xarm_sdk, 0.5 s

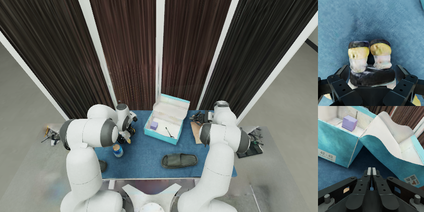R 674 -289 79, 27 85 -46, 92 -9 37, 1. L 539 235 30, -1 0 -100, -62 -78 1, 85. Camera -67 -31 1136, 63 2 -78, 5 -100 2
right.set_servo_cartesian([674.4, -288.8, 78.9, 141.0, -54.0, 117.5])
right.set_gripper_position(13)
left.set_servo_cartesian([539.4, 235.0, 30.0, 179.6, 0.4, -38.5])
left.set_gripper_position(850)

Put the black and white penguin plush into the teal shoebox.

right.set_servo_cartesian([674.3, -288.8, 79.0, 141.0, -54.0, 117.5])
right.set_gripper_position(3)
left.set_servo_cartesian([540.1, 235.2, 26.9, 180.1, 0.4, -38.5])
left.set_gripper_position(274)
